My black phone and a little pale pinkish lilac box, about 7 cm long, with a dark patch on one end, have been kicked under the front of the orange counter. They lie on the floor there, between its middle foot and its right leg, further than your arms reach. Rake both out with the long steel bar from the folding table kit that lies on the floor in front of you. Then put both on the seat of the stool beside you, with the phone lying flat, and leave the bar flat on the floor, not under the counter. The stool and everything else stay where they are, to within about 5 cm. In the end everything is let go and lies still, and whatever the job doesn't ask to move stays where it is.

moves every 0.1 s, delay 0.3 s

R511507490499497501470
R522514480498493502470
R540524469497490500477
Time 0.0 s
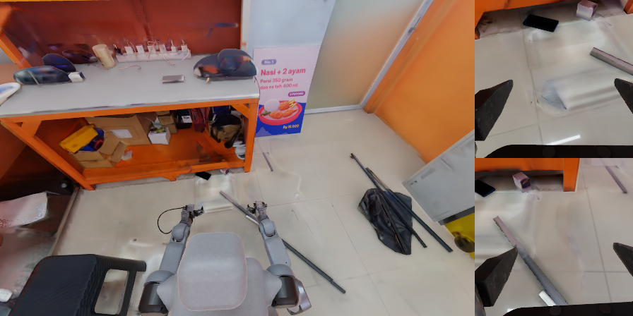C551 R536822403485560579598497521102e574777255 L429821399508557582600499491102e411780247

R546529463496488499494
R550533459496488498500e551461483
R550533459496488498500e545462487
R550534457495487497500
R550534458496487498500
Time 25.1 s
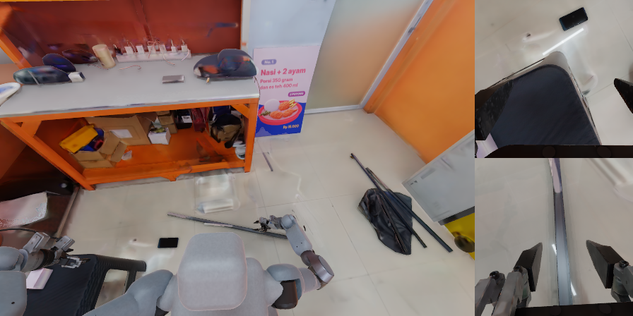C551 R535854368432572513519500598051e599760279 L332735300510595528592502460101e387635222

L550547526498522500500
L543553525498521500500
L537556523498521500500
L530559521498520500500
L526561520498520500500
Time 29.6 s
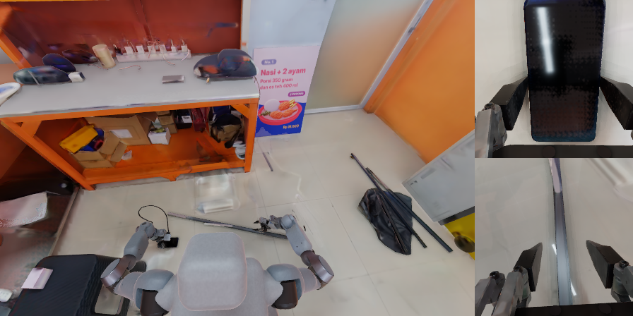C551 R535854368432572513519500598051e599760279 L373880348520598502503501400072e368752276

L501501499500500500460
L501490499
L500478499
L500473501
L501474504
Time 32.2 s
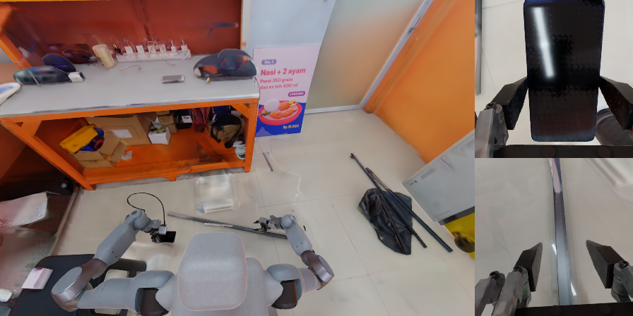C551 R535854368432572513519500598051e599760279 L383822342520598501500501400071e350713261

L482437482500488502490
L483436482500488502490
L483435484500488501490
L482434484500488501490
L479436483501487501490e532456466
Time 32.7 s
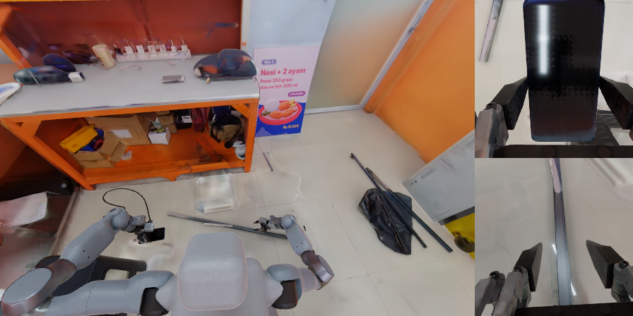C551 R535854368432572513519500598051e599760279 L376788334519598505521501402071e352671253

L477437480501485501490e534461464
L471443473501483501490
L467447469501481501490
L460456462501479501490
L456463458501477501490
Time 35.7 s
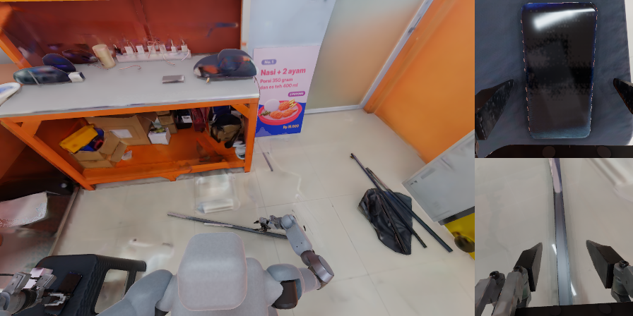C551 R535854368432572513519500598051e599760279 L314753265503598520599500483100e384644213

L467460522
L470468519e484493532
L475474515e489492530
L485486505
L494495502
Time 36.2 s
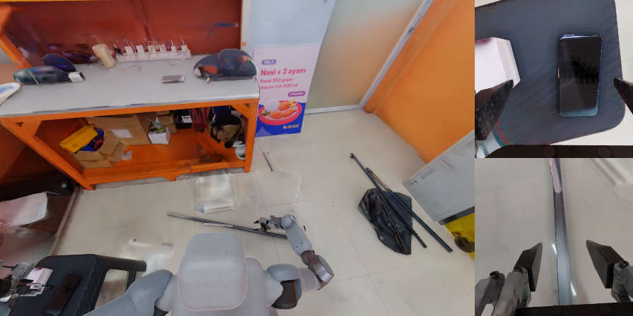C551 R535854368432572513519500598051e599760279 L304733273503598521598500483101e382640221

hold
hold
hold
hold
hold
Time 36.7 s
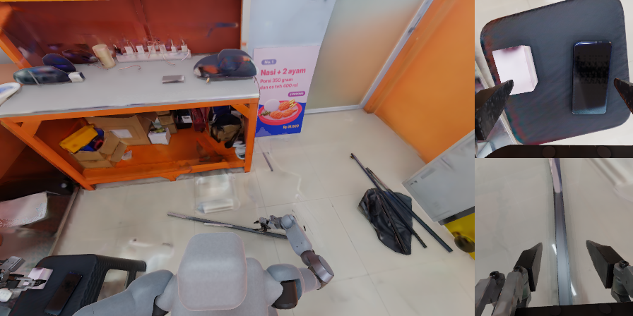C551 R535854368432572513519500598051e599760279 L299727275502598520599502483101e379638227

hold
hold
hold
hold
hold
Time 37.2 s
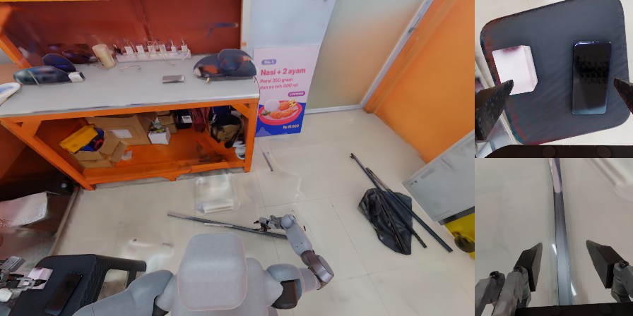C551 R535854368432572513519500598051e599760279 L299728275502598520599501483101e379638227

hold
hold
hold
hold
hold
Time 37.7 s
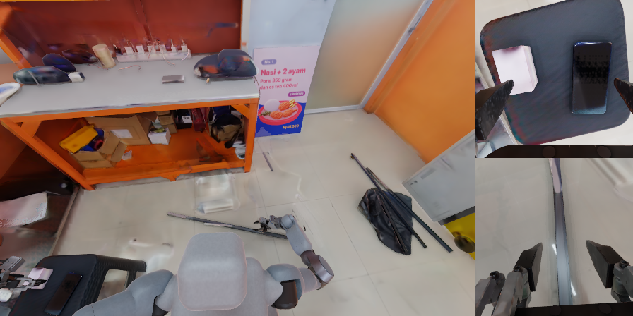C551 R535854368432572513519500598051e599760279 L299727275502598520599501483101e379638227

done
